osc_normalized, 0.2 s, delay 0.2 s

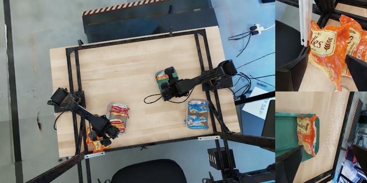R 46 -153 187, 62 16 -77, 75 17 64, 79. L -271 322 80, -49 31 -81, 82 46 -32, 61. Camera -209 74 1448, 15 -2 -99, -15 -99 0

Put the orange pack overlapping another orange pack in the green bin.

[0.000, 0.000, 0.000, 0.000, 0.000, 0.000, -1.00, -0.014, 0.003, -0.024, 0.000, 0.000, 0.000, -0.49]
